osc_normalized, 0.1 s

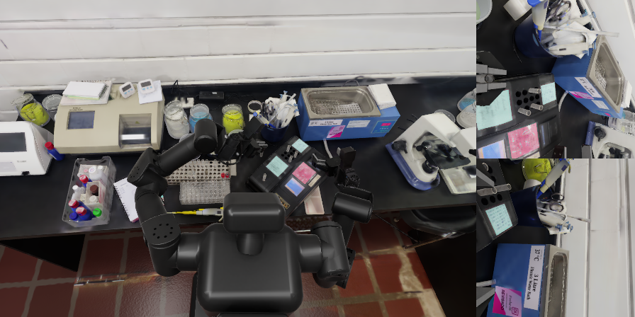R 457 -325 189, 92 26 -27, 28 -96 1, 107. L 461 -69 209, 46 -64 -62, -81 -58 0, 11. Camera -180 44 1131, 53 -1 -85, 1 -100 2

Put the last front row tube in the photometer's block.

[0.000, 0.000, 0.000, 0.000, 0.000, 0.000, -1.00, 0.031, -0.150, 0.007, -0.004, 0.013, -0.041, 1.00]
